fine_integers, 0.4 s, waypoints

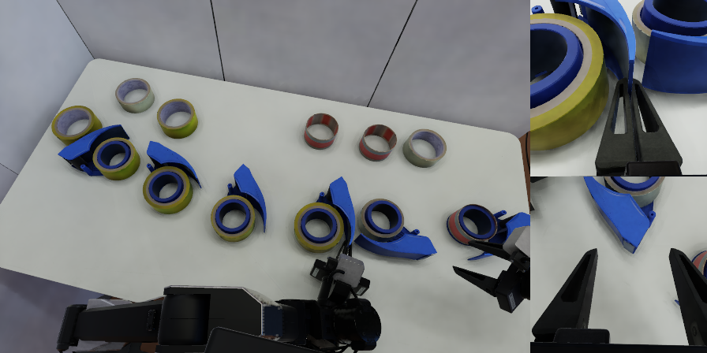R 258 -311 138, 37 62 -70, 86 -51 0, 57. L 259 -125 29, 95 -16 -26, -16 -99 1, 4. Camera 77 8 690, 41 10 -91, 23 -97 0
25782,-31070,13834,-22475,-12813,-9495,5734,25901,-12510,2885,24036,-1819,18423,422

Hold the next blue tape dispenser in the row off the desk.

25789,-31085,13833,-22473,-12795,-9500,5860,26007,-12245,2329,24144,-1800,18496,1921
